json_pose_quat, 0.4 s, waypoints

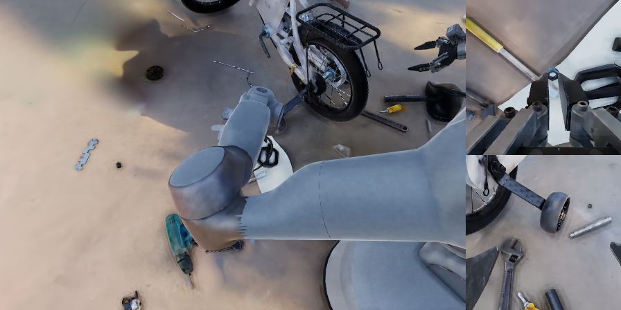R 288 -451 218, 73 31 -61, 38 -92 -2, 101. L 396 158 76, 1 1 -100, 49 -87 0, 10. Camera 109 472 956, 35 -29 -89, -65 -76 0
{"right": {"position": [0.288, -0.451, 0.218], "rotation": [0.093, -0.881, -0.170, -0.431], "gripper": 0.101}, "left": {"position": [0.396, 0.158, 0.076], "rotation": [0.003, -0.967, -0.253, -0.006], "gripper": 0.010}}

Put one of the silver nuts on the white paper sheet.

{"left": {"position": [0.348, 0.104, 0.065], "rotation": [0.001, -0.969, -0.248, -0.001], "gripper": 0.000}}
